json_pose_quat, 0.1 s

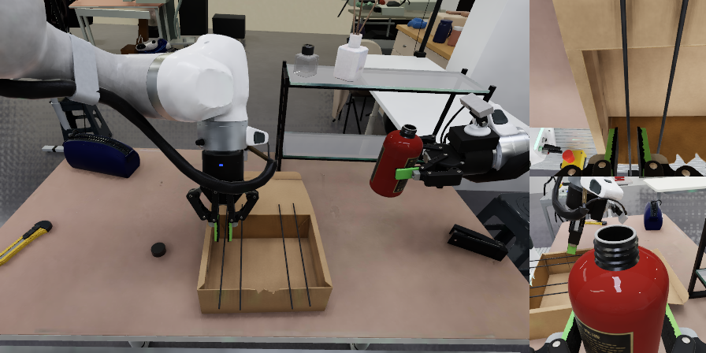R 422 -262 220, 9 97 -23, 100 -9 -1, 70. L 316 79 116, -38 0 -93, 2 -100 -1, 21. Camera -54 20 554, 78 -3 -62, 0 -100 4
{"right": {"position": [0.422, -0.262, 0.220], "rotation": [0.421, -0.581, -0.526, -0.457], "gripper": 0.070}, "left": {"position": [0.316, 0.079, 0.116], "rotation": [0.001, -0.981, -0.012, 0.193], "gripper": 0.021}}

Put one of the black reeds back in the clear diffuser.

{"right": {"gripper": 0.029}, "left": {"position": [0.295, 0.079, 0.096], "rotation": [-0.002, -0.982, -0.014, 0.190], "gripper": 0.020}}
